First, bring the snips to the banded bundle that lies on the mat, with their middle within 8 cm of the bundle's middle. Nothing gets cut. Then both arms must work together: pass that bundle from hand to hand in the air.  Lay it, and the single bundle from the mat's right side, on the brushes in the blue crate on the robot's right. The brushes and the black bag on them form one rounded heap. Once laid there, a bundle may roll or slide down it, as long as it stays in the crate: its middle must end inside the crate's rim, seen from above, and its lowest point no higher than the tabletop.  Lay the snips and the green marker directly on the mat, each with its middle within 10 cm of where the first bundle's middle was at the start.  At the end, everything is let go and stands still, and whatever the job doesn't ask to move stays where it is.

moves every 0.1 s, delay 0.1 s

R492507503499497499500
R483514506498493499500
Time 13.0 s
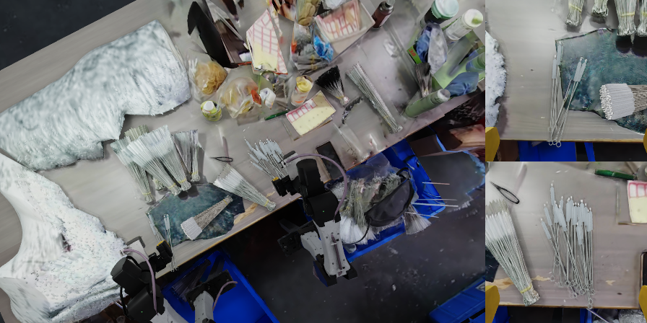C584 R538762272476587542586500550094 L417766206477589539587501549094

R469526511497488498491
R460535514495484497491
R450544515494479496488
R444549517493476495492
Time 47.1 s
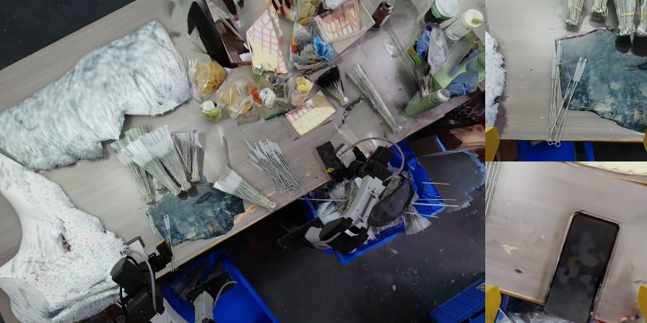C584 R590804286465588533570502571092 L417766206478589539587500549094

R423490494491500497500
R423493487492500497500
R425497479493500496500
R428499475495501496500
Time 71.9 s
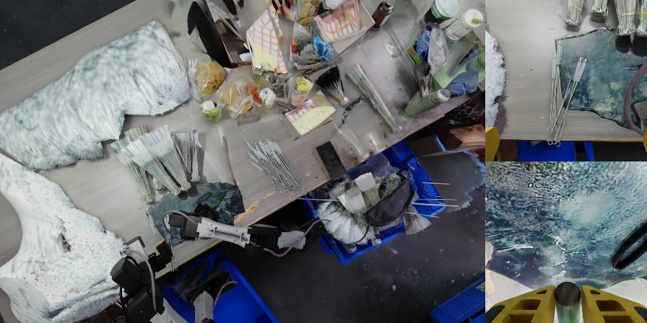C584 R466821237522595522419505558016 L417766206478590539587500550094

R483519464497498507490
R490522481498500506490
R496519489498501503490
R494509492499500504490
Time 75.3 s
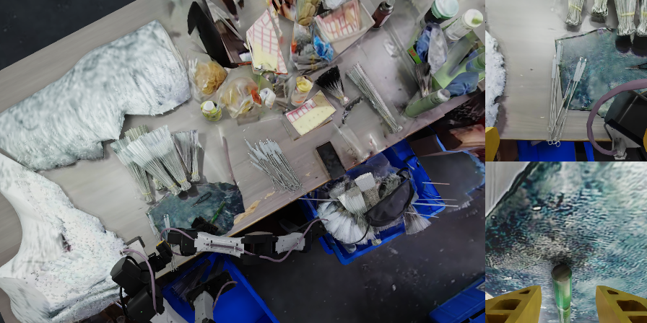C584 R461828222516597520416503555035 L417766206478590539587500550094

R511431506492509515509
R522433507486515516516
R528440511481520517513
R531454507479520514515
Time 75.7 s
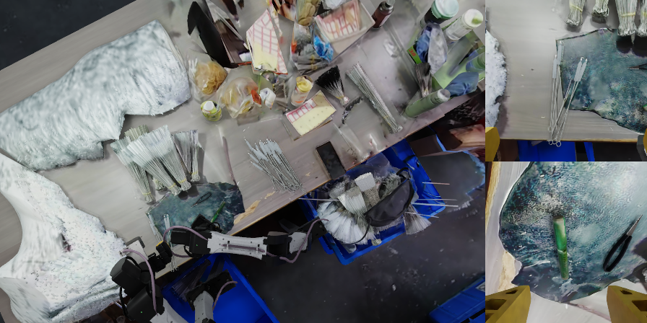C584 R464804224498599513422491562053 L416766206477589538587501550094

R530467503478518510509
R524481499481514506509
R518488497483511504505
R512497495488507500500
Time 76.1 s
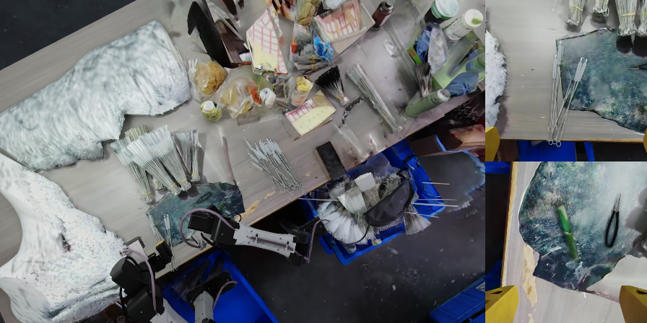C584 R472788228483598498435490576068 L416766206477589538587501550094

R507504495491504498500
R504508496494502497500
R504509498495502497500
R504509499496502497500
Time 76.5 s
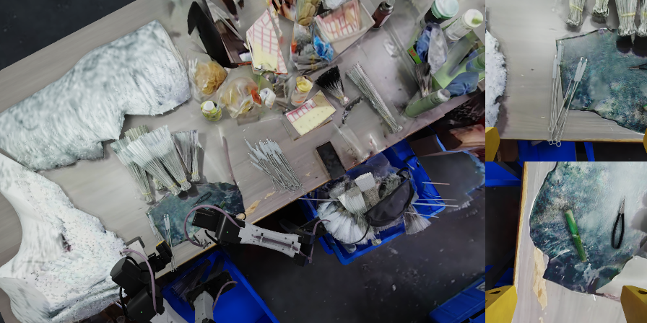C584 R474786226481598493438493578070 L416766206477589538587501550094

R504509500497502497500
R503507500498502497500
R502505500
R501504500
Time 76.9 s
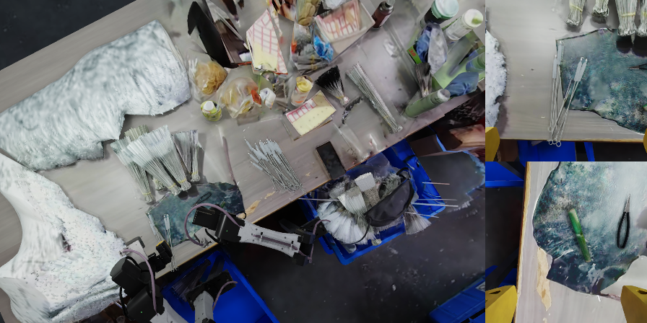C584 R475788226482598491439496579070 L416766206477589538587501550094

R501504500
R500503500
R500503500
R500502500
R500502500
R500502500
R499502501
R500502501
R499502501
hold
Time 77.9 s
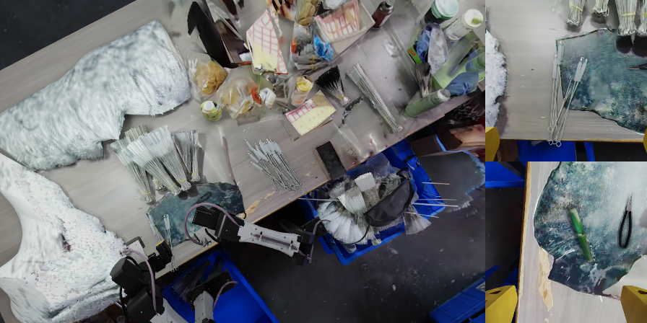C584 R475788226482598490439497579070 L416766206477589538587501550094

hold
hold
hold
hold
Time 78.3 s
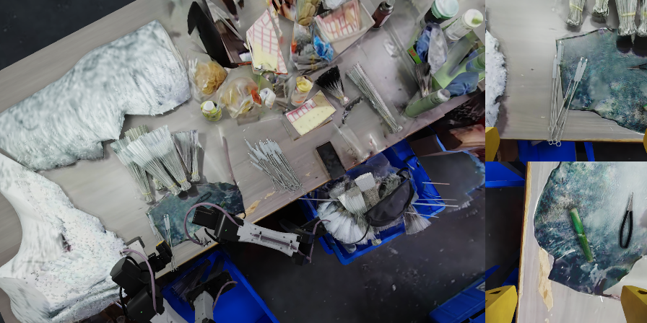C584 R475789226483598490439497579070 L416766206477590538587501550094

hold
hold
hold
hold
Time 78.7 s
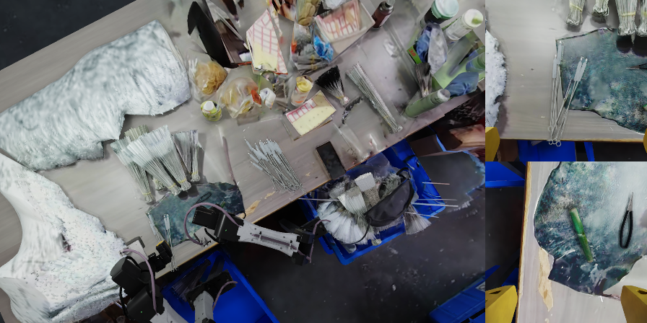C584 R475789226483598490439497579070 L416766206477590538587501550094

hold
hold
hold
hold
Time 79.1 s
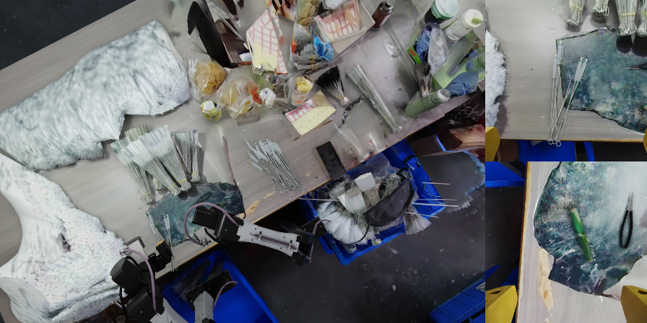C584 R475789226483598490439497579070 L416766205477590538587501550094

hold
hold
hold
hold
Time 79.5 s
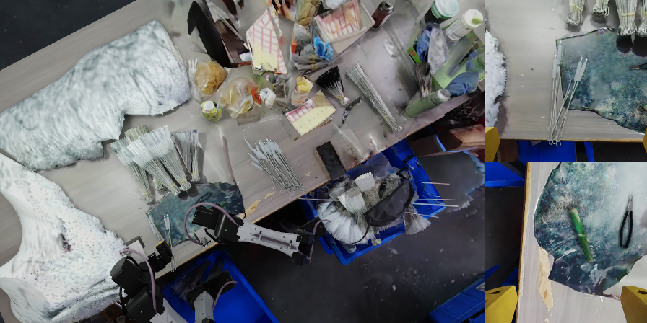C584 R475789226483598490439497579070 L416766205477590538587501550094

done
